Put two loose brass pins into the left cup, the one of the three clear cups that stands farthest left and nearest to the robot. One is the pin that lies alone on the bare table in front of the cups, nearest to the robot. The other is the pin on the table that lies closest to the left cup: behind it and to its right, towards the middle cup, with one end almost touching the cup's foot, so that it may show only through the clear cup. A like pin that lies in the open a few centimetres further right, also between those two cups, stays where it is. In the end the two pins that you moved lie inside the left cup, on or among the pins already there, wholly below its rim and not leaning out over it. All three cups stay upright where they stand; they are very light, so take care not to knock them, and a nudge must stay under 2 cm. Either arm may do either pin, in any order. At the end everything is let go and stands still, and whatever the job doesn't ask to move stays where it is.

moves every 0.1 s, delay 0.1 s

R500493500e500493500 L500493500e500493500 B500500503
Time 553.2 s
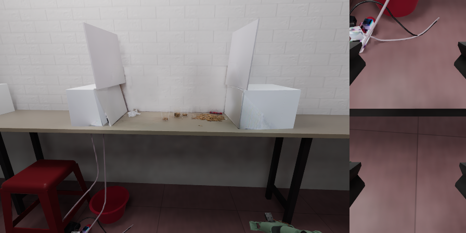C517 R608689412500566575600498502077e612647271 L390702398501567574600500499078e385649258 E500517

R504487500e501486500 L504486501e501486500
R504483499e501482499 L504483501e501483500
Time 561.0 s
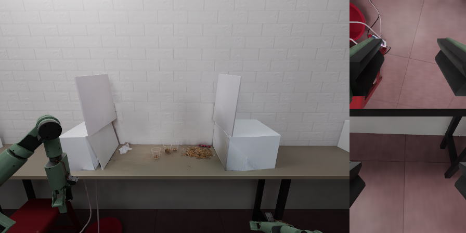C517 R608689412500566575600498501077e612648271 L395629379500600501522501403050e359594333 E500517

B519495479
B519495479
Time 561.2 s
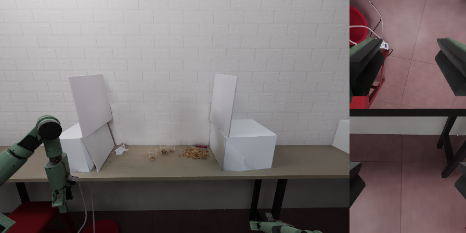C517 R608689412500566575600498501077e612648271 L395629379500600501522501403050e359594333 E500517

B519495479
B519495480
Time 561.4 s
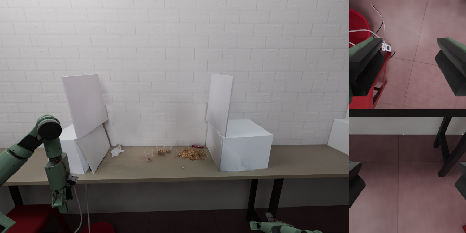C517 R608689412500566575600498501077e612648271 L395629379500600501522501403050e359594333 E500517

B520495480
B520495479
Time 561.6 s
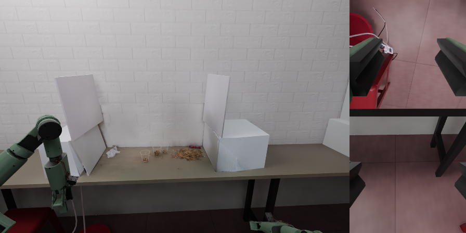C517 R608689412500566575600498501077e612648271 L395629379500600501522501403050e359594333 E500517

B520495479
B519495479
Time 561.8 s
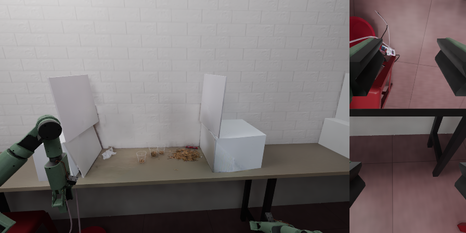C517 R608689412500566575600498501077e612648271 L395629379500600501522501403050e359594332 E500517

B519495479
B519495479
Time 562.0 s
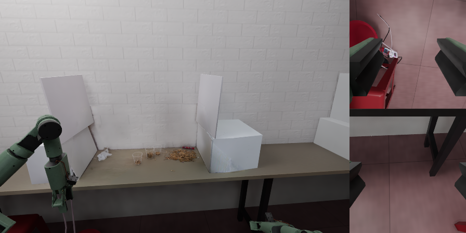C517 R608689412500566575600498501077e612648271 L395629379500600501522501403050e359594333 E500517

B519495479
B519495479
